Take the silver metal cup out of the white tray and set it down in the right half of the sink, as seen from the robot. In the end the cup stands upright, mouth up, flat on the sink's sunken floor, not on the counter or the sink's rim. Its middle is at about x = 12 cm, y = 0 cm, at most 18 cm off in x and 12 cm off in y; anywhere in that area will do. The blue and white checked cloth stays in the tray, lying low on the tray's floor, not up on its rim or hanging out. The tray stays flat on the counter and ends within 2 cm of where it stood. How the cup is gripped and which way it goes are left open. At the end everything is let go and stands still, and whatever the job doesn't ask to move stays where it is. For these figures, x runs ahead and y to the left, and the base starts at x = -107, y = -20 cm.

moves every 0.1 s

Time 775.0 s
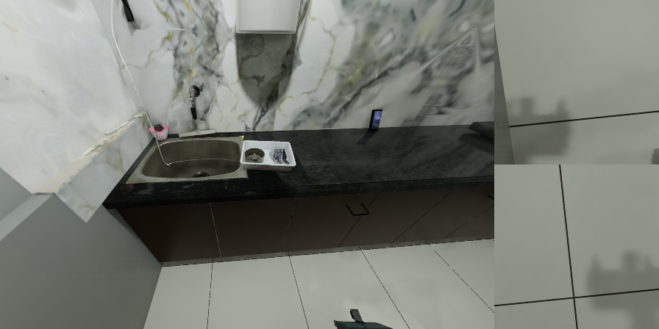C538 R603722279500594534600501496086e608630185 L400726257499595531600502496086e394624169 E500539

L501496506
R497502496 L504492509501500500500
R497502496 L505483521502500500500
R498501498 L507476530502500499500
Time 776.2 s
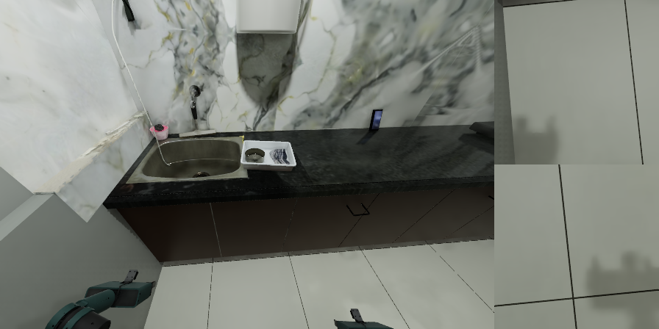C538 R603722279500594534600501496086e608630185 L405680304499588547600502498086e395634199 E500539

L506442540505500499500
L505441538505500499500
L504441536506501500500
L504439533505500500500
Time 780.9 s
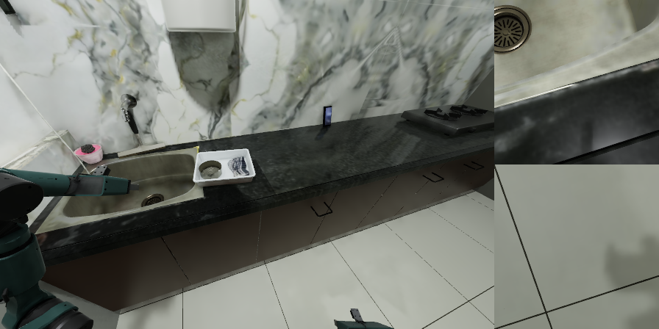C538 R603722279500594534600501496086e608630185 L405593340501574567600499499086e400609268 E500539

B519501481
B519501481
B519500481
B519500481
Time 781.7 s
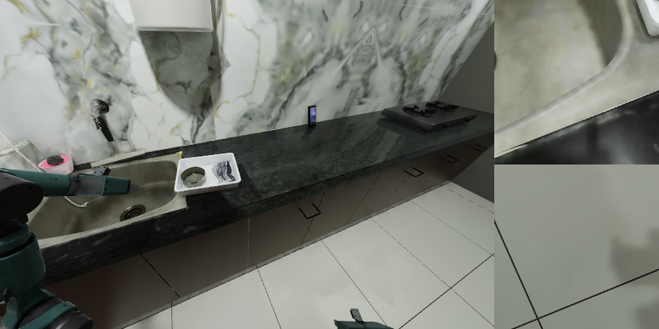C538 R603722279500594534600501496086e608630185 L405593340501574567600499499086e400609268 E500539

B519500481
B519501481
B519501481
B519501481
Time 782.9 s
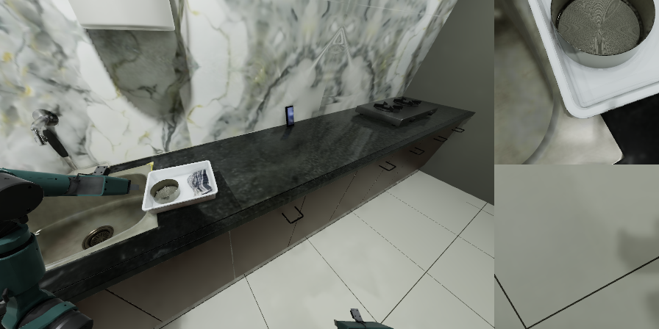C538 R603722279500594534600501496086e608630185 L405593340501574567600499499086e400609268 E500539

B519500481
B519501481
B519501481
B518501481
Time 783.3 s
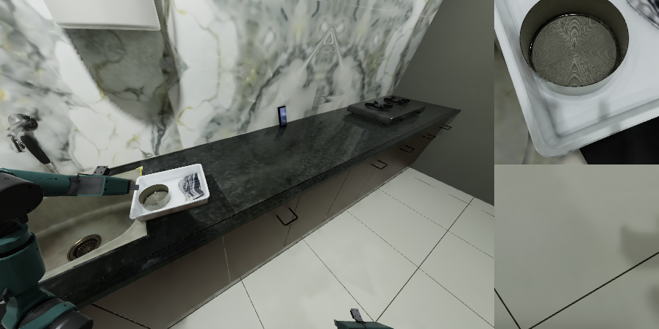C538 R603722279500594534600501496086e608630185 L405593340501574567600499499086e400609268 E500539

B518500481
B513500486
B509500492
hold
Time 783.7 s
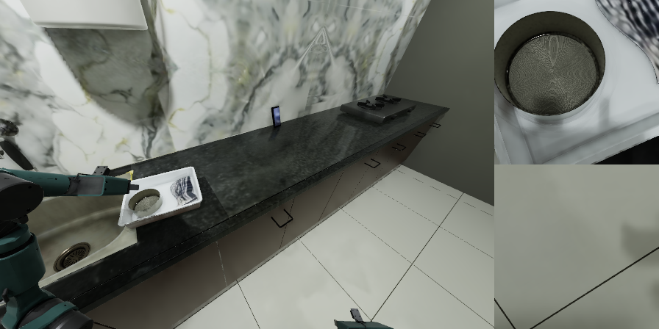C538 R603722279500594534600501496086e608630185 L405593340501574567600499499086e400609268 E500539

hold
hold
hold
E740532
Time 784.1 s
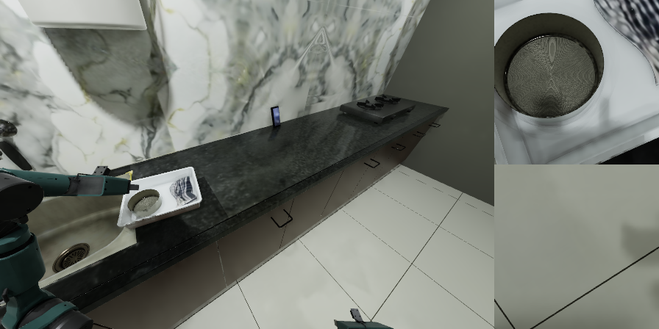C538 R603722279500594534600501496086e608630185 L405593340501574567600499499086e400609268 E500539

E740532
E695512
E625501
E553500
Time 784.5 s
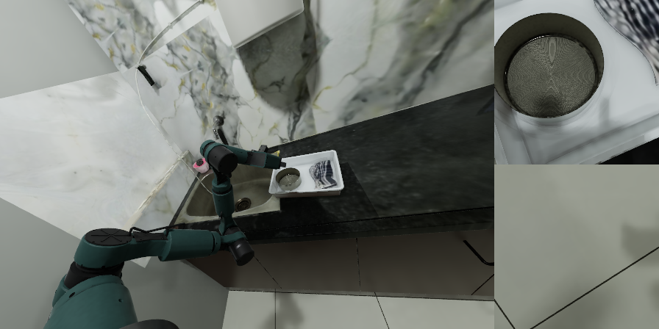C532 R603723204522594526574501433086e546631128 L491594378544574550576499435086e441610327 E546545

E511500
hold
hold
L504508502499500501460
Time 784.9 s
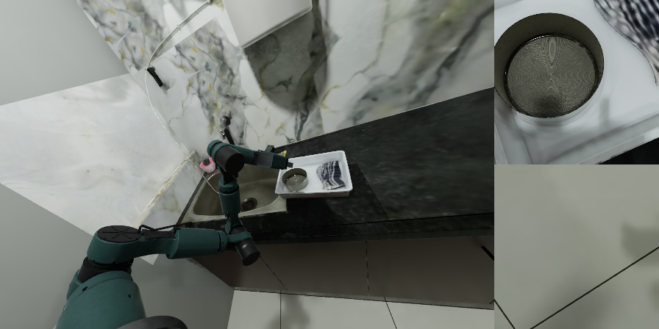C531 R602723200523594525571501430086e542631127 L497595378545575548573499432079e444610329 E548545

L508515504498500502460
L516528508496500505460
L523540511493500507479
L525544511492500507491
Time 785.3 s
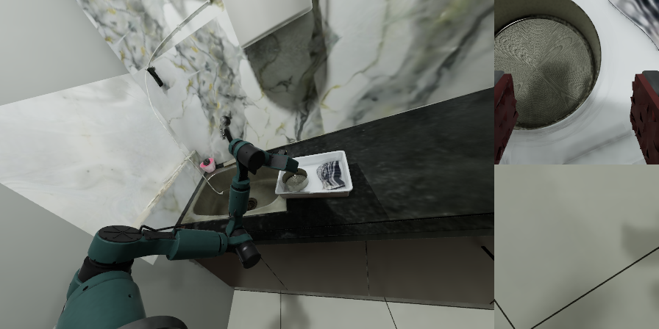C531 R601723200523594525571501430086e542631127 L504609382539582542573500432035e444611328 E548545

L525544512492500507500
L518532509495500505500
L511518505497500503500
L505508502
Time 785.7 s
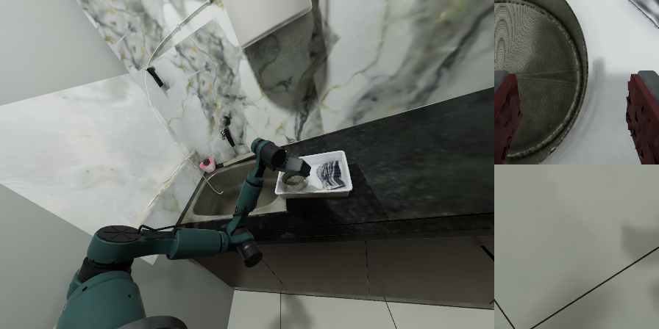C531 R601723200523594525571501430086e542631127 L511621385533588536573501432033e446610327 E548545

L502501501
hold
hold
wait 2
L502507502
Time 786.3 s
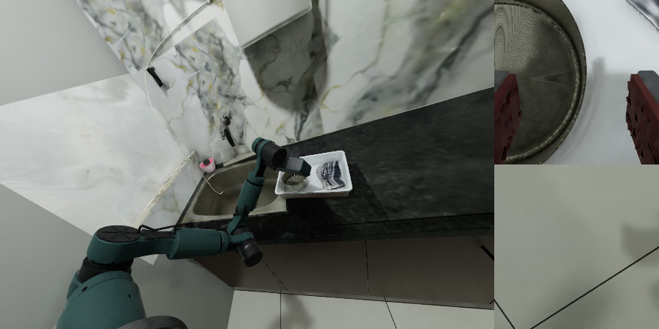C531 R601723200523594525571501430086e542631127 L512621385533587536573500432033e446610327 E548545

L505514503
L507524504
L508532506
L505529504
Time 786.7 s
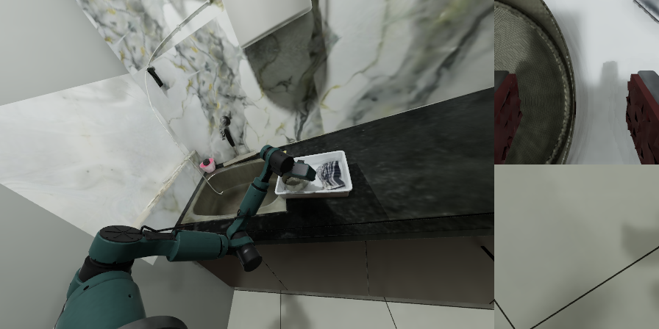C531 R601723200523594525571501430086e542631127 L515630387533587535573500432033e444612326 E548545

L502519502
L501513501
L500511501
L500506501499500499467
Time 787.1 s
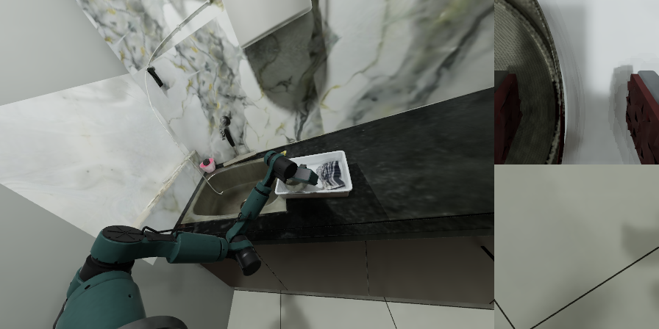C531 R601723200523594525571501430086e542631127 L516637387533587535573500431033e443615324 E548545

L500502500499500499467
L500501500500500500483
L500500500500500500494
L500500500500500500494
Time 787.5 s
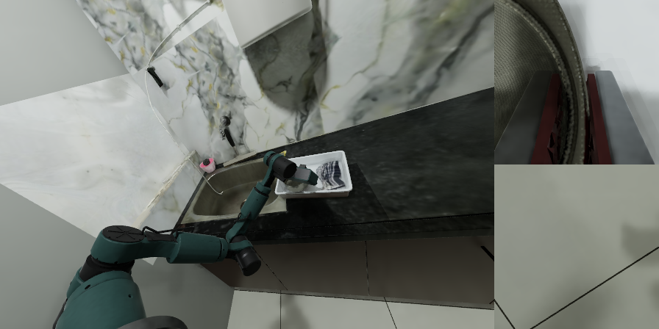C531 R601723200523594525571501430086e542631127 L516637388534587535573499432007e443615324 E548545

L500500500500500500494
L500494500
L500489500
L501476500
L500466500
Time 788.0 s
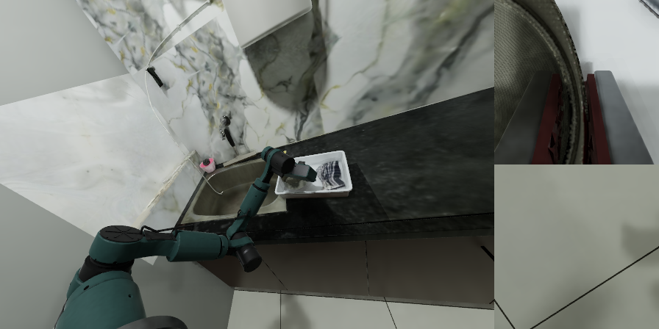C531 R601723200523594525571501430086e542631127 L515631388534588535573499432006e445612326 E548545

L500463501
L501462501501501501494
L501471501
L501482500
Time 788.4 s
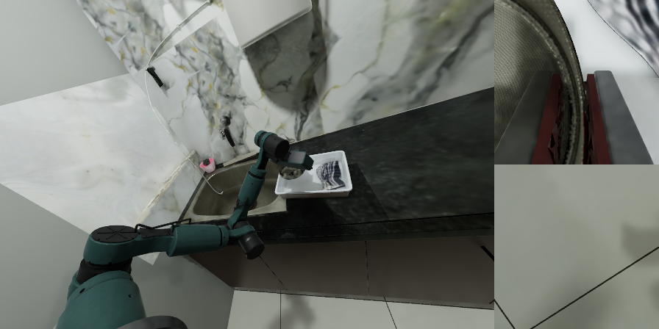C531 R601723200523594525571501430086e542631127 L515617388533588535573500432006e449606330 E548545

L500491500
L500497500
hold
hold
L495500504
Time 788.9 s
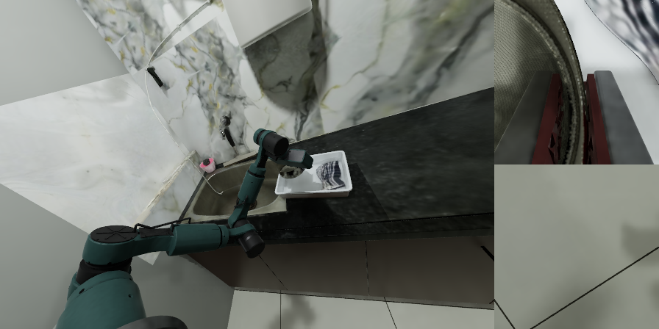C531 R601723200523594525571501430086e542631127 L515616388534587535573500431006e449605331 E548545

L489499509
L477499517500501500494
L467498524500503500494
L457498532500506500494
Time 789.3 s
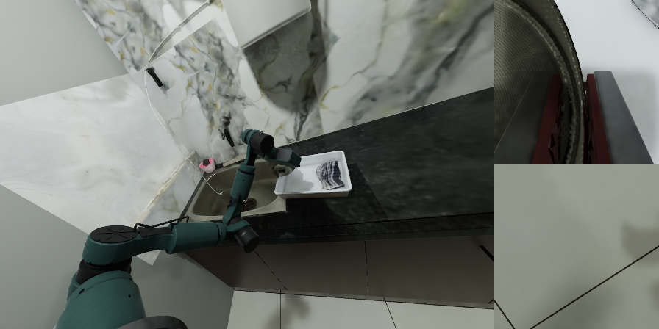C531 R601723200523594525571501430086e542631127 L507615394535587534571500429006e444605334 E548545

L450497537500508500494
L449497537499510500494
L449497537499512500494
L447501539500511499494e449486525
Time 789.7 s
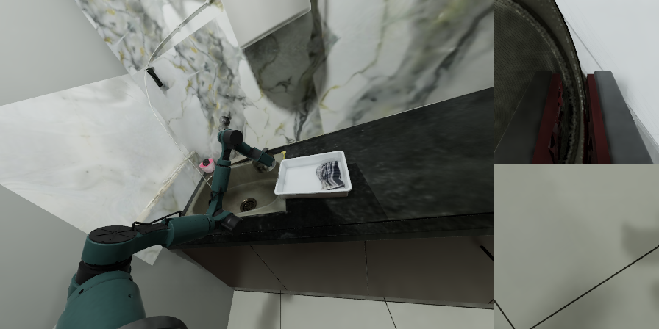C531 R601723200523594525571501430086e542631127 L485615410539588527558499418006e428602345 E548545

L448507538500511499494e447484522
L454523533500510500494
L461537528500509500494
L472550519500506500494
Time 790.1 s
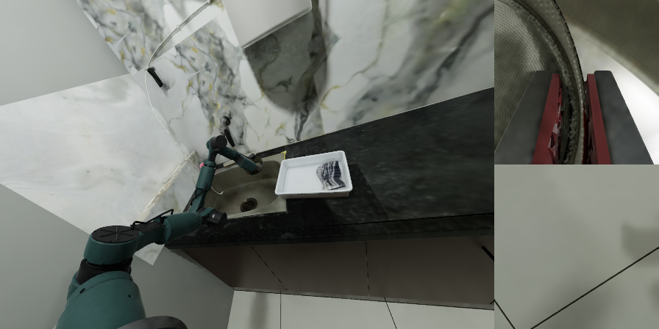C531 R601723200523594525571501430086e542631127 L464626426544587521543500410006e410599350 E548545

L484560510499503500494e478511492
L493563503e483513490
L497565500
L499564499
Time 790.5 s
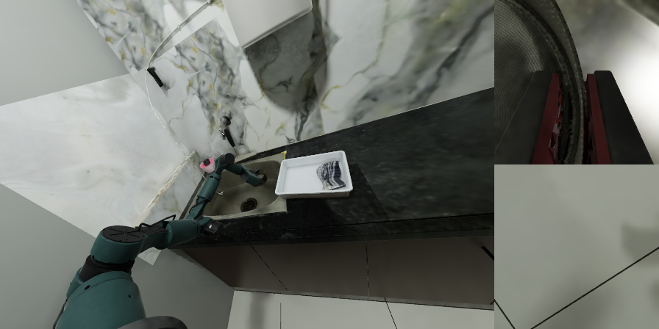C531 R601723200523594525571501430086e542631127 L461653429544588520542499409006e404604346 E548545

L500564498
L501555498
L501544499
L500531500e501499501
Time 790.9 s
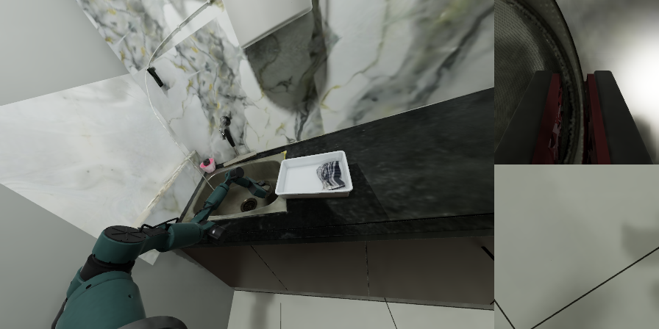C531 R601723200523594525571501430086e541631127 L461676428544588519542499409006e407607344 E548545

L500520500e498498502
L500513500
L500511500
L501506500
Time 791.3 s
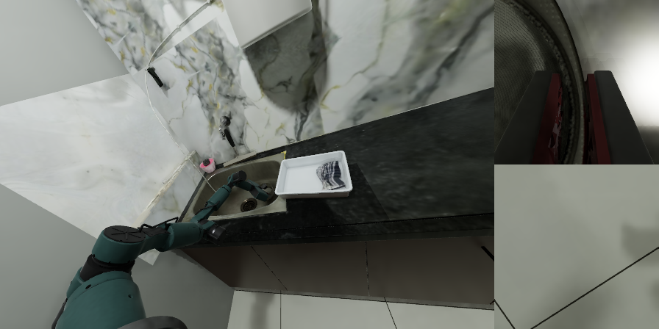C531 R601723200523594525571501430086e541631127 L461681428544588519541500409006e407607344 E548545

hold
hold
hold
L500500500500500500526
L500500500500500500526
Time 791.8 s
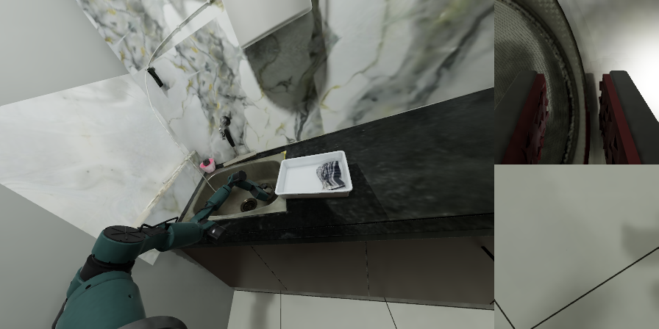C531 R601723200523594525571501430086e541631127 L461681428544588520542499409024e407606344 E548545

L500499500500500500516
hold
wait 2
L500493500
L500486500
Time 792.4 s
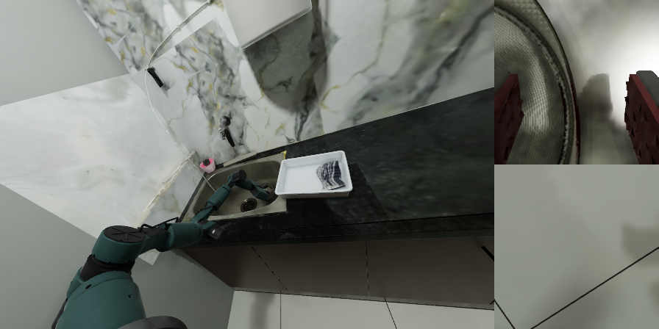C531 R601723200523594525571501430086e541631127 L462679428545587520541499409032e407607344 E548545

L500471500
L499459500
L493449501500500500540
L490440503501500500540
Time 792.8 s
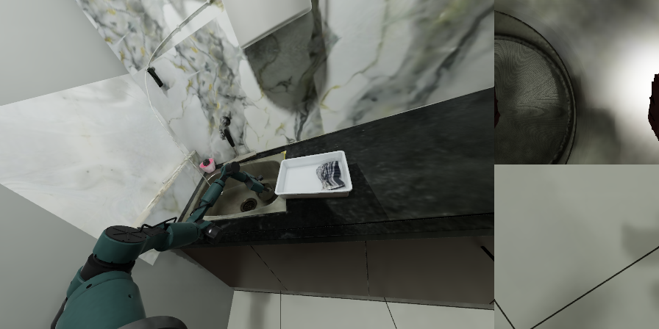C531 R601723200523594525571501430086e542631127 L461663428545587519541499409047e403606345 E548545

L483440504500500500539e479481513
L478439505500500500520e477476515
L479447506
L483454505
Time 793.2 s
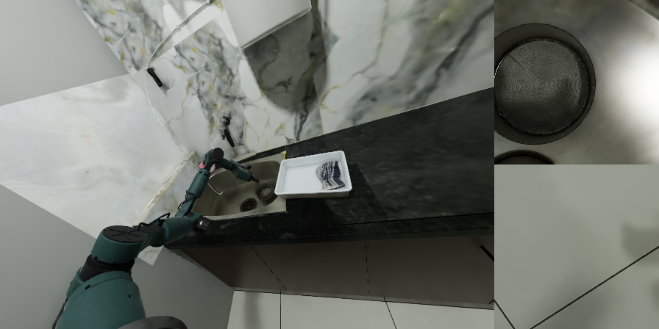C531 R601723200523594525571501430086e542631127 L452636430544587519541499409086e395597350 E548545

L488469503
L492481502
L496491501e492492504
L499497500e493495502
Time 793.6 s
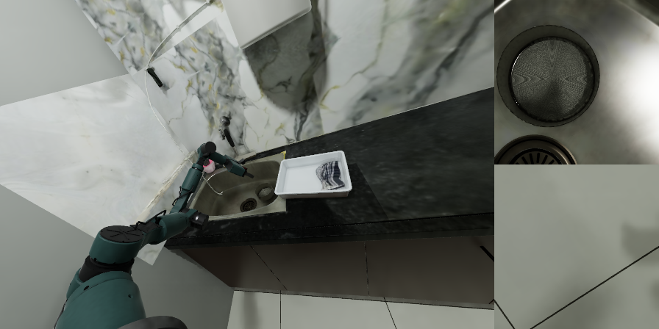C531 R601723200523594525571501430086e542631127 L449629430545587519542499409086e392593352 E548545

hold
hold
hold
hold
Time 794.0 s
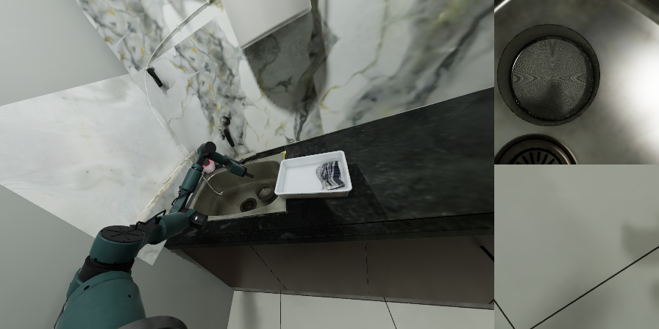C531 R601723200523594525571501430086e542631127 L449629430544587519542499409086e392592353 E548545

hold
hold
hold
hold
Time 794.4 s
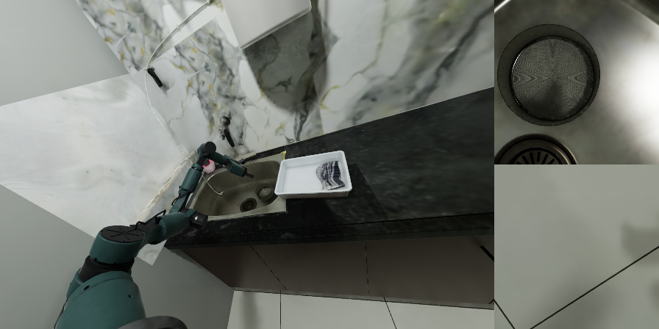C531 R601723200523594525571501430086e542631127 L449628430544587519542499409086e392592353 E548545

hold
hold
hold
hold
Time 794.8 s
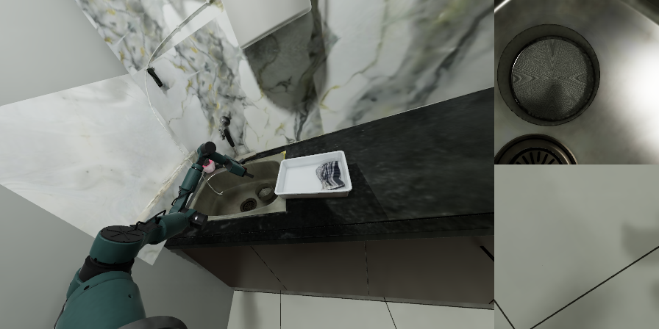C531 R601723200523594525571501430086e542631127 L449629430544587519542499409086e392592353 E548545

done
